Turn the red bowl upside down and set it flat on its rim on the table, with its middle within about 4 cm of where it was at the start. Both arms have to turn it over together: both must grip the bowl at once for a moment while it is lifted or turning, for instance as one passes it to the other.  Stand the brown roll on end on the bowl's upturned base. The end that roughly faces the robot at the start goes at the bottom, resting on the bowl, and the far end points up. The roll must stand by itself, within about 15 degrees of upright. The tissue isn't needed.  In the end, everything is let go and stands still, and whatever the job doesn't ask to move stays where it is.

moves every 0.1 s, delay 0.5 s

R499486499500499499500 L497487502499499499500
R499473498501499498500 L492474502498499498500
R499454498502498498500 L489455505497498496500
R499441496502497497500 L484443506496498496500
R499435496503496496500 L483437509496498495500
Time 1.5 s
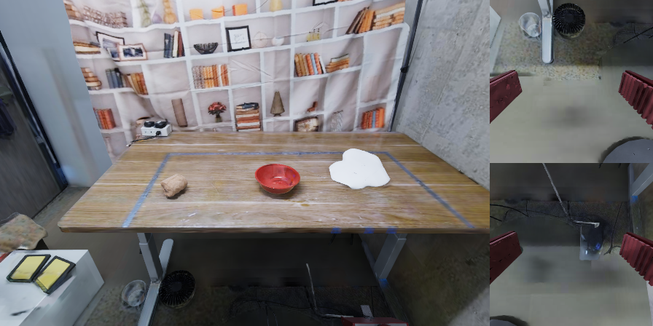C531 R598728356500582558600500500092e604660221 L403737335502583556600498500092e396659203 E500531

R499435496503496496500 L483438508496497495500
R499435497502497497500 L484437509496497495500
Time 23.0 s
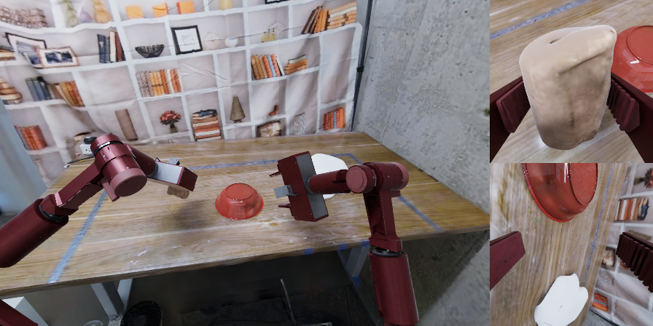C531 R527606390465562571473421555085e576630283 L458603394519570569595504470056e382603301 E500531

L546499511521499494500
L539502511518499495500e532521485
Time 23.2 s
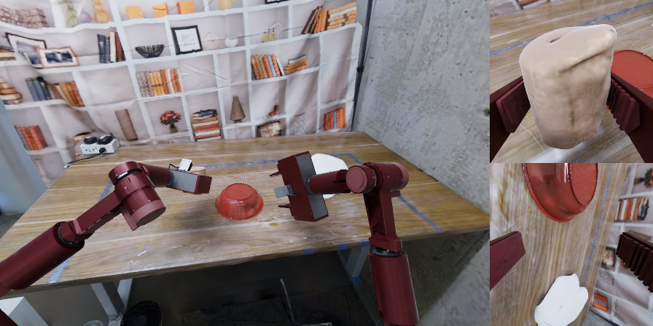C531 R527606390465562571473421555085e576630283 L468601397521555581596504472056e386610298 E500531

L532505511515499496500e531517487
L519509507508500498500
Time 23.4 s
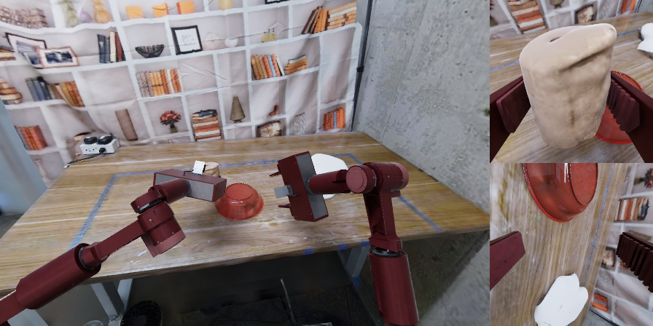C531 R527606390465562571473421555085e576630283 L478600400523538589597502474056e390616295 E500531

L506510505
L501505503
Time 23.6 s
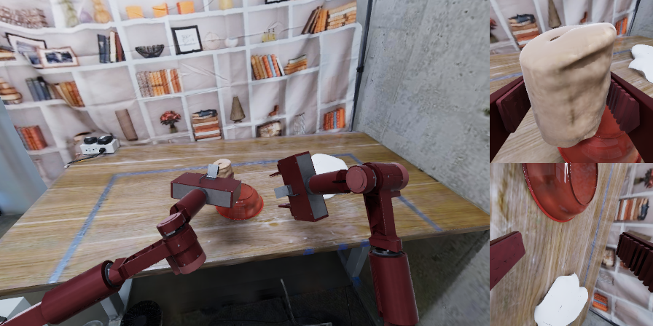C531 R527606390465562571473421555085e576630283 L488599402523522595597501476056e397621292 E500531

hold
hold
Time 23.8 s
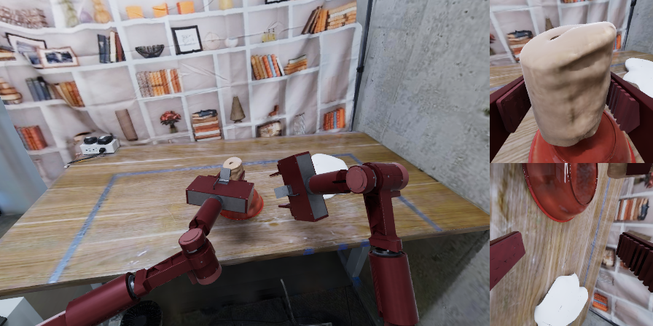C531 R527606390465562571473421555085e576630283 L496599405523509597597500477056e403624289 E500531

hold
L500508500499499499500
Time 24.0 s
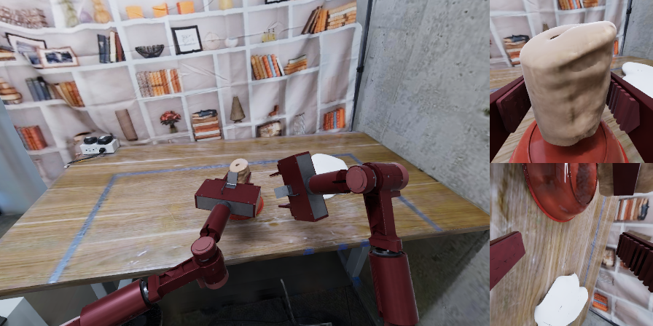C531 R527606390465562571473421555085e576630283 L499601406523505597597500477056e406626288 E500531

L500515500
L500517499
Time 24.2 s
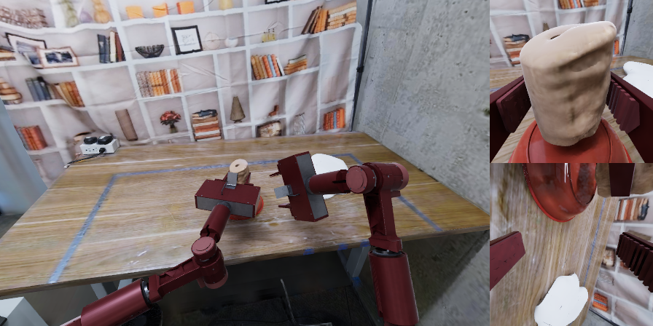C531 R527606390465562571473421555085e576630283 L499602406523505597597500477056e406626288 E500531

L500515499
L500510500
L500507500
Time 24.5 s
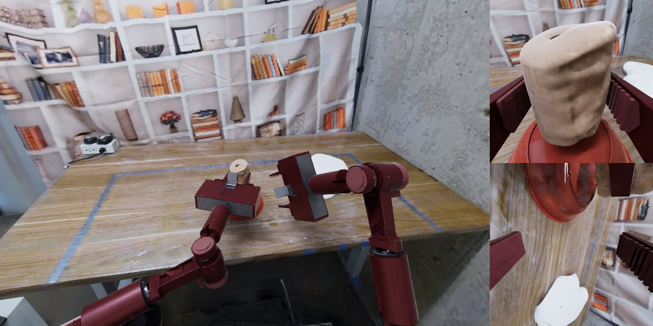C531 R527606390465562571473421555085e576630283 L499602407523505597597500477056e406626288 E500531

L500504500
hold
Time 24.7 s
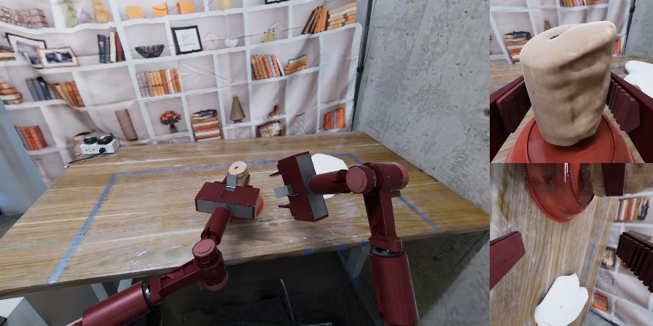C531 R527606390465562571473421555085e576630283 L498605407522505597598499478056e406627287 E500531

hold
hold
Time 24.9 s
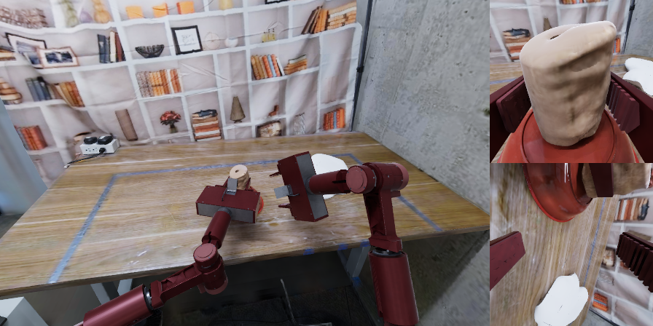C531 R527606390465562571473421555085e576630283 L499608406522505597597499478056e407628286 E500531

L500500500500500500515
L500500500500500500515
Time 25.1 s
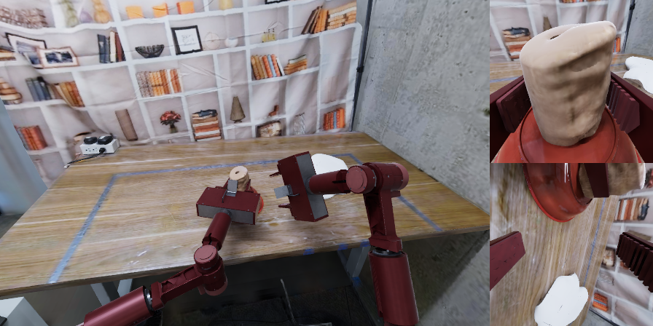C531 R527606390465562571473421555085e576630283 L499609406522505597597499478056e407628286 E500531

L500500499500500500521
L500500498500500500515
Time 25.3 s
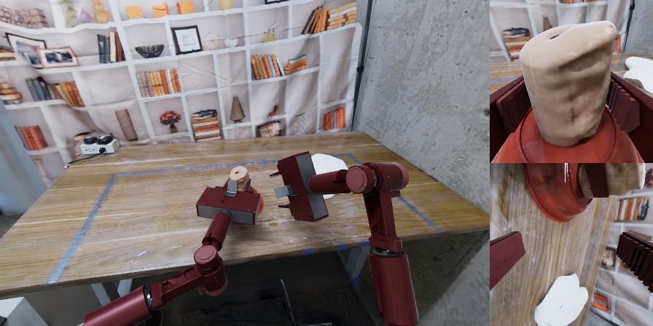C531 R527606390465562571473421555085e576630283 L499609406522504597597499478056e407628286 E500531

L498499490500500500509
L496498483
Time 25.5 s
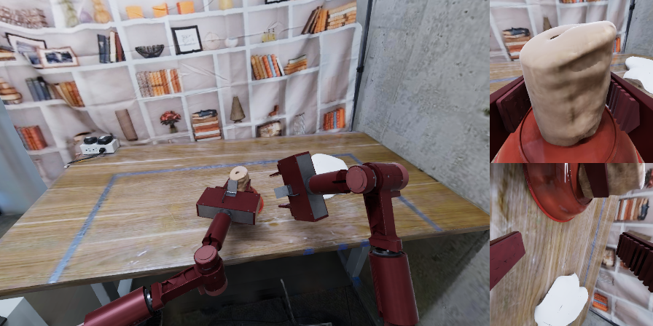C531 R527606390465562571473421555085e576630283 L499609406522504597597499478060e407628286 E500531

L493495471
L491492461
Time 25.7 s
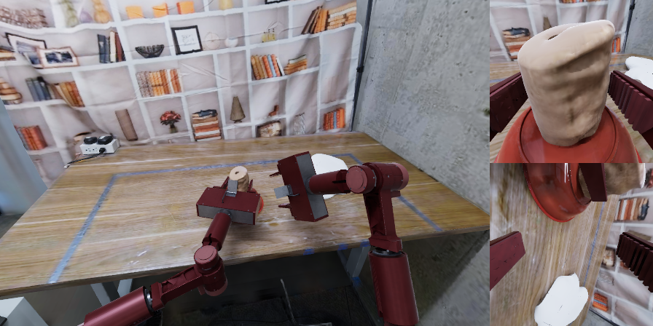C531 R527606390465562571473421555085e576630283 L499609406522505597597499478076e407628286 E500531

L491494467
L493495475
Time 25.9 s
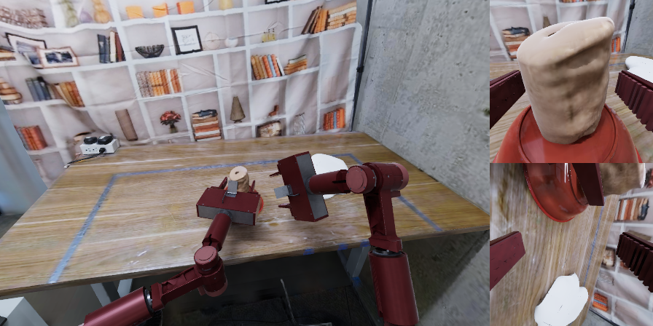C531 R527606390465562571473421555085e576630283 L499609405522505597597499478087e406629285 E500531

L497497487
L499500497
